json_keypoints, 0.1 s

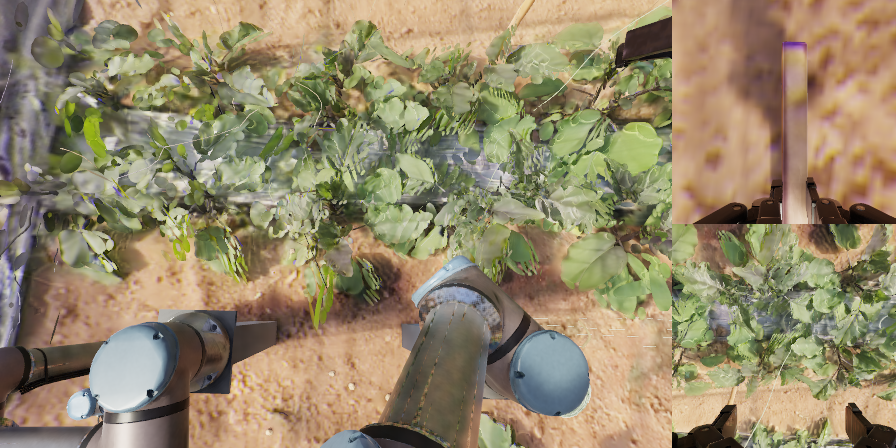R 369 -358 1133, 48 -1 -88, -2 100 -2, 88. L -177 707 111, 0 -1 -100, -99 -16 0, 20. Camera 75 3 1470, 25 1 -97, 2 -100 -1
{"right": {"points": [311.5, -356.4, 1238.1, 370.1, -411.4, 1134.0, 367.8, -303.9, 1131.5]}, "left": {"points": [-177.5, 707.7, 231.1, -197.2, 703.8, 111.1, -157.7, 710.1, 111.1]}}

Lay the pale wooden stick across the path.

{"left": {"points": [-265.3, 629.2, 251.0, -274.6, 624.8, 131.1, -255.6, 632.5, 131.0]}}
